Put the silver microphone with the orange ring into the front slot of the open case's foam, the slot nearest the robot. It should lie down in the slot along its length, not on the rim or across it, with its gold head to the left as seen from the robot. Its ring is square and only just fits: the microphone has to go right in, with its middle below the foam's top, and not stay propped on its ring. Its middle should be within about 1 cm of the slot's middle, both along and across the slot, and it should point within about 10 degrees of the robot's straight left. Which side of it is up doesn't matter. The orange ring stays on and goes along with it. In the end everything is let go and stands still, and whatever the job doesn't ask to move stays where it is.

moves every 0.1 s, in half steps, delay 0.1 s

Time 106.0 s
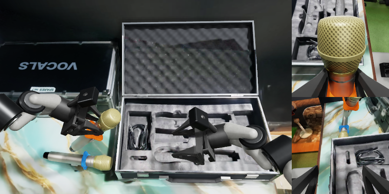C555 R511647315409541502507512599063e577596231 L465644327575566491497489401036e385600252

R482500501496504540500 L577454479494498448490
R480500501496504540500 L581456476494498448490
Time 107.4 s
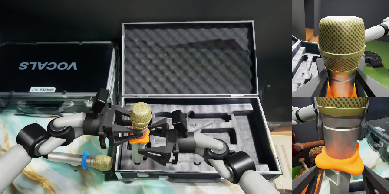C555 R489645318400499505505517598063e570615235 L493631319600506493494481402036e391623249

R494504496 L504482498
R494504496 L504486498
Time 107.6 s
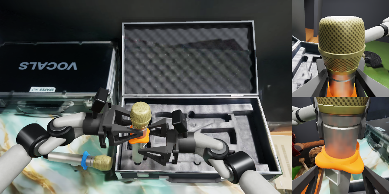C555 R489645318400499505505517598063e570615235 L493630319600505493494481402036e391623249

R494504496 L504488498
R498504498 L504490500
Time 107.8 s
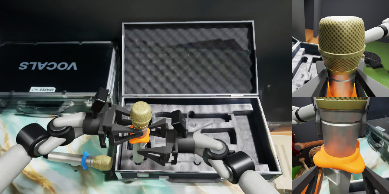C555 R488645317400500505505518598063e570615235 L493630319600505493494481402036e391623250

L502494500
hold
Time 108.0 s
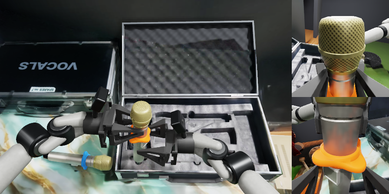C555 R488645317400500505505518598063e570615235 L493629319600504492493482402036e391623250

hold
hold
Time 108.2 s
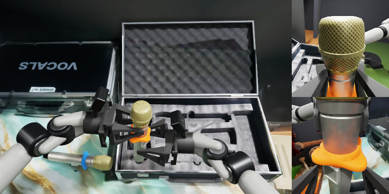C555 R488645317400500505505518598063e570615235 L493629319600504493493482402036e391623250

R500500500500500500460
R500500500500500500460
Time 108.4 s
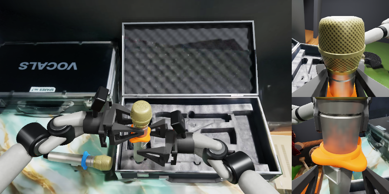C555 R488645317400500505505518598049e570615235 L493629319600504493493482402036e391623250

R500500500500500500460
R500500500500500500467
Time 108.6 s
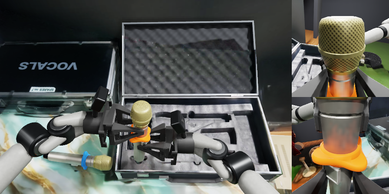C555 R488645317400500505505518598034e570615235 L493629319600504493493482402036e391623250

R500500500500500500467
R500500500500500500467
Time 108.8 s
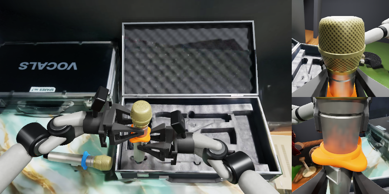C555 R488645317400500505505518598034e570615235 L493629319600504493493482402036e391623250

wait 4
L500500500500500500527
L500500500500500500527
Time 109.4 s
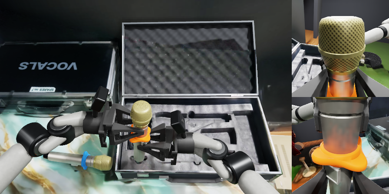C555 R488645317400500505505518598034e570615235 L493629319600504493493482402037e391622250

L500500500500500500524
R502496502 L500506498498500502506
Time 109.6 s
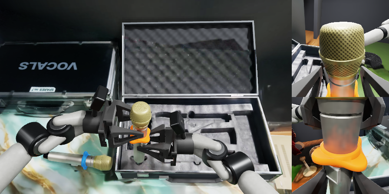C555 R488646317400501505505518598034e570615235 L493628320600504493493482402058e391622250

R502496502 L500506498
R500496502 L500506498
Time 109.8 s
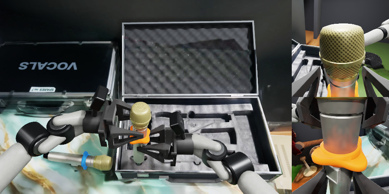C555 R488646316400501505505519598034e570615235 L493628319600504493493482402061e391622250

R500496502 L500506500
R526498501502500494490 L488504501
R550498500503500486490 L478502501
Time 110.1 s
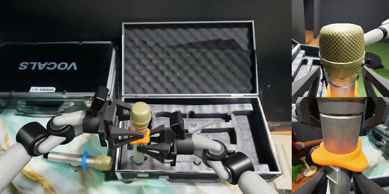C555 R488646317400501505505519598034e570615235 L493628319600504493493482402061e391622250

R574502501505500468490 L462500502
R578502500506498458490 L448502504
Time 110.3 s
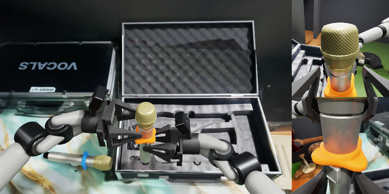C555 R494647317400508506507518598034e572611234 L491627320600504492493482402061e390622249

R568502505506498452490 L440502505
R556510505506498450490 L438506503
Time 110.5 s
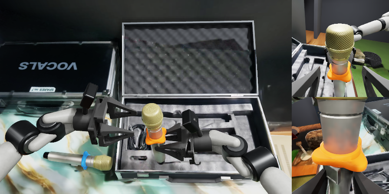C555 R504648317404528506510514599034e575603233 L485626320600504492493483402061e387620248

R548512506506498448490 L436508503
R544514508506498448490 L436506503
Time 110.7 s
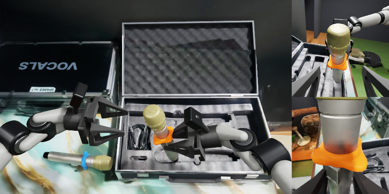C555 R509650318411545505511510599034e576598233 L479626321600504492493483402061e385618246

R546514510508498448490 L436506501
R544512510508500450490 L436508501
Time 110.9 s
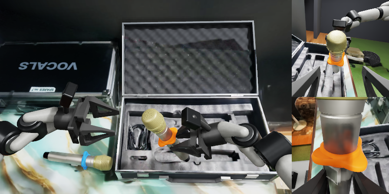C555 R513653319421561506512506599034e576593233 L474625320600504492492483402061e382616244

R544512510506500450490 L434514499
R547512512506500448490 L434514495
